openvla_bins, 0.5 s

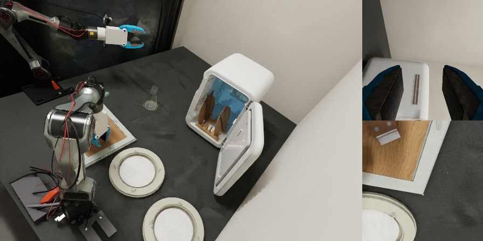R -352 90 949, -16 66 73, 49 -59 64, 23. L -203 -426 1117, 92 -5 38, 21 -76 -62, 49. Camera 863, 27 -67 -69

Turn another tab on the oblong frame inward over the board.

76 117 115 154 71 88 37 128 128 128 128 128 128 81
